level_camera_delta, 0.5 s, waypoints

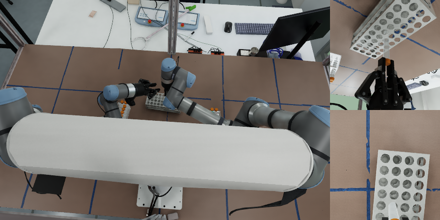R 15 1243 688, -2 100 -2, -8 -2 -100, 21. L -51 1122 660, 72 54 43, -51 -1 86, 36. Camera 1394, 0 91 42, 100 0 0

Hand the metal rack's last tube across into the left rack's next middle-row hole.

R497456501502500497479 L500500500500500500501
